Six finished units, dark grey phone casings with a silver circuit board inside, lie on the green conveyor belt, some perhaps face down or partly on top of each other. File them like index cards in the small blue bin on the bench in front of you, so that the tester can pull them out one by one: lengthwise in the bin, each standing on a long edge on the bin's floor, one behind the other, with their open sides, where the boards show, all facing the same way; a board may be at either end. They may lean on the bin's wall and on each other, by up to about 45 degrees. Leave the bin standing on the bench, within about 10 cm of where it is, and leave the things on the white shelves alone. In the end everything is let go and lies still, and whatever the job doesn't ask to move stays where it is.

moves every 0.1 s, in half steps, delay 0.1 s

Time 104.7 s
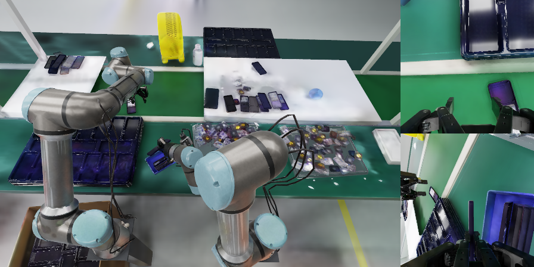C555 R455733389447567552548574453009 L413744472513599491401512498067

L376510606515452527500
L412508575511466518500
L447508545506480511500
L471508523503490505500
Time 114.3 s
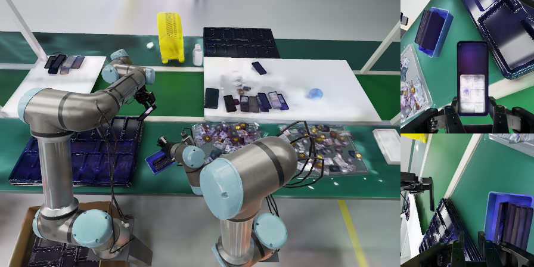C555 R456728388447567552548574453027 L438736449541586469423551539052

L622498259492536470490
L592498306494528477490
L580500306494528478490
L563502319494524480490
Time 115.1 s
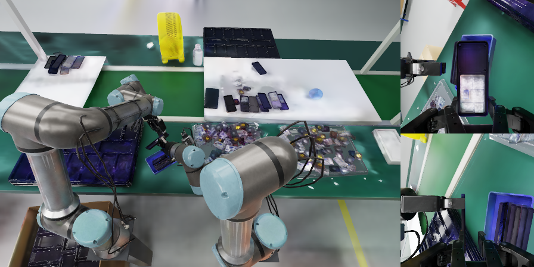C555 R456728388447567552548574453027 L459736404547576454444566551052

L508498471
L503498486
L502498492
L501498496
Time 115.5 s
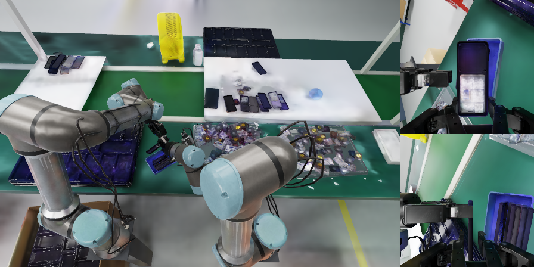C555 R456728388447567552548574453027 L460736399547574453447567552052

hold
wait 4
R498504502
R495506505
R495508507
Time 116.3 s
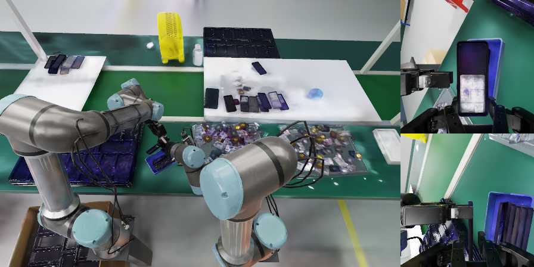C555 R456729388447567552548574453027 L460736399547574453447567552052

R492508509
R492506509
R493506507
R493506507
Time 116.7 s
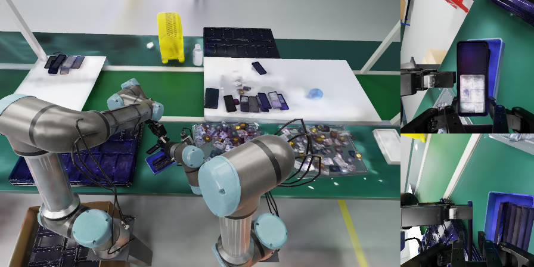C555 R456730388447567552548574453027 L460736399547574453447567552052

R495506507
R495506507
R495504507
R495504507
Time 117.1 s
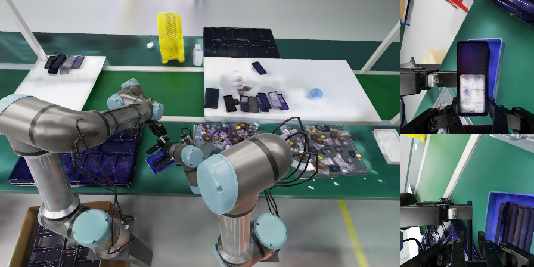C555 R455731389447567552548574453027 L460735399547574453447567552052

R495504507
R495504507
R495504505
R495502505
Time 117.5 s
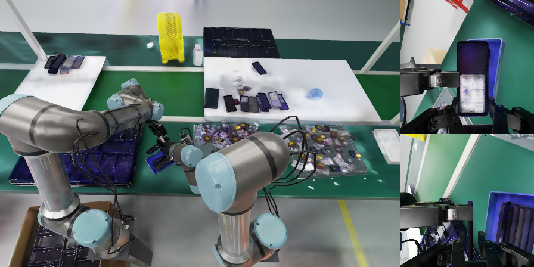C555 R455731389447567552548574453027 L460736399547574453447567552052

R495502505
R495504505
R497504506
R497502506
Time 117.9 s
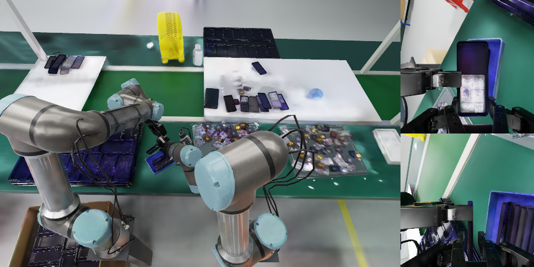C555 R454732390447567552548574453027 L460736399547574453447567552052

R497500504
R497500504500500500474
R497500504500500500474
R500500502500500500474
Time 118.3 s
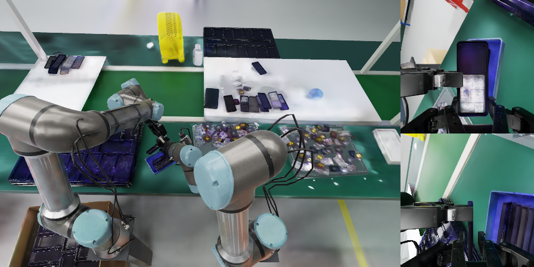C555 R454732390447567552548574453027 L460736399547574453447567552052

hold
R500500500500500500482
R500500500500500500492
R500500500500500500492 L500500500500500500515
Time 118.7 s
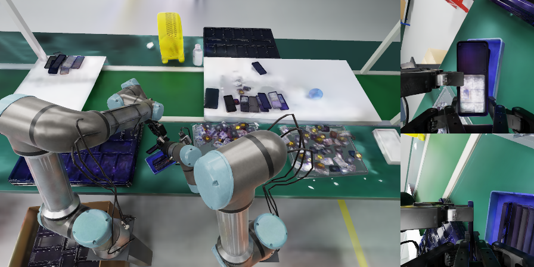C555 R454732390447567552548574453009 L460736399547574453447567552052

R500500500500500500492 L500500500500500500515
L500500500500500500515
L500500500500500500515
L500500500500500500509
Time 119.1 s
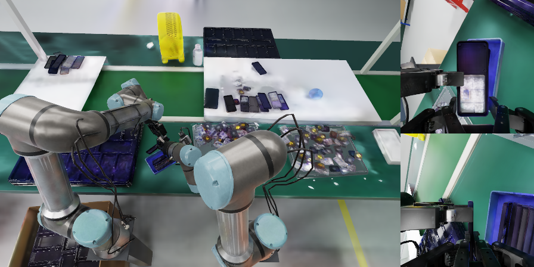C555 R454732390447567552548574453009 L460736399547574453447567552063

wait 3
L495490505
L488482512
L477452534
L467426555
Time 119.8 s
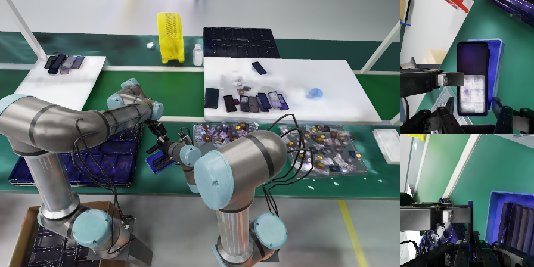C555 R454732390447567552548574453009 L460735399547574453447567552067

L459398576
L452380591
L446368600
L444362603
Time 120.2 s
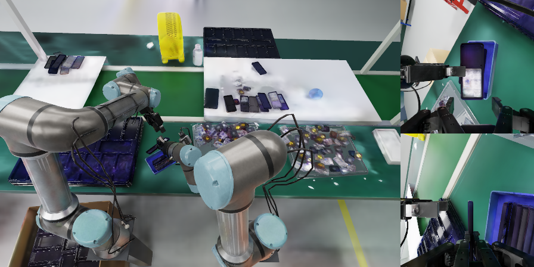C555 R454732390447567552548574453009 L455724408547574453447567552067

L456394581
L462410568
L469424557
L476446540
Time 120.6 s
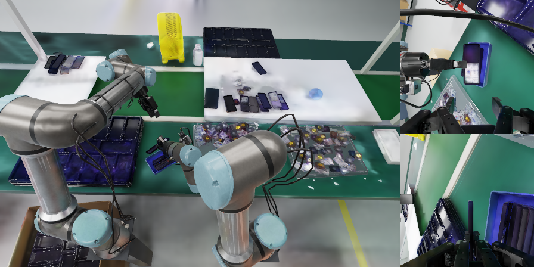C555 R454732390447567552548574453009 L450710418547574453447567552067

L485464528
L491480517
L495490507
L497496504
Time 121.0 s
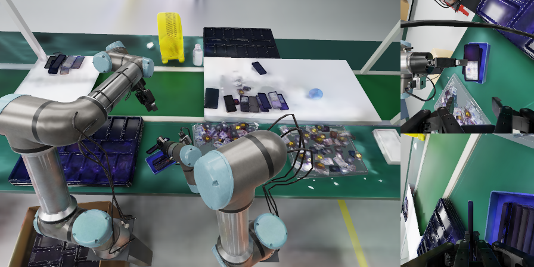C555 R454732390447567552548574453009 L448705422547574453447567552067

hold
hold
hold
hold
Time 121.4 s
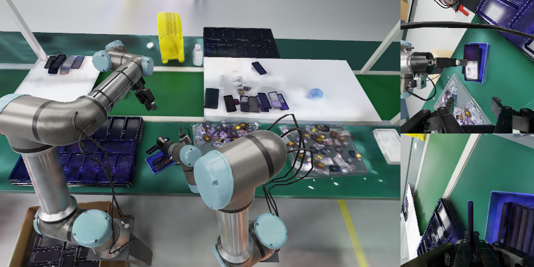C555 R454732390447567552548574453009 L447704422547574453447567552067

R500500500491506494492
R502500500480512486492
R502500500469518480492
R502498500464522477492
R502498498460524474492
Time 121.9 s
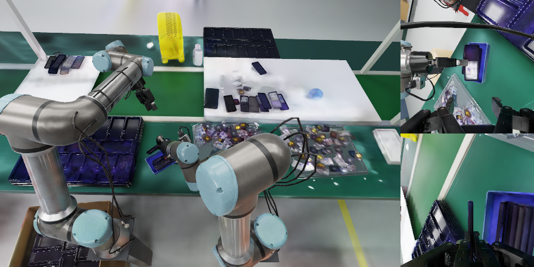C555 R454733390452573549549568446009 L447705422547574453447567552067

R502498498458526474492
R503498496458526474492
R503498496456526473492
R503496496456526473492
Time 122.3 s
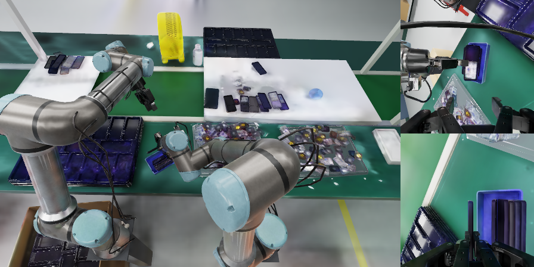C555 R454733390466585539549552430009 L447705422547574453447567552067

R503496496456526473492
R503496496457526471492
R503496496457526471492
R503498496460560488492
